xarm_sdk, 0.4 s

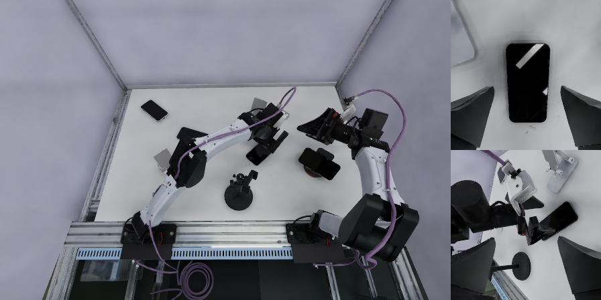R 316 -271 218, 69 66 -30, 25 -61 -76, 89. L 364 -151 65, 39 -41 -82, -72 -70 0, 90. Camera -127 5 847, 50 2 -87, 0 -100 -2
right.set_servo_cartesian([315.8, -271.2, 218.4, -111.8, -35.4, -33.2])
right.set_gripper_position(841)
left.set_servo_cartesian([364.3, -151.4, 65.0, 179.8, -34.7, -45.8])
left.set_gripper_position(845)

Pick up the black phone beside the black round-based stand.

right.set_servo_cartesian([315.9, -271.3, 218.6, -111.8, -35.4, -33.2])
right.set_gripper_position(846)
left.set_servo_cartesian([363.6, -151.3, 33.2, 180.0, -34.5, -45.6])
left.set_gripper_position(849)
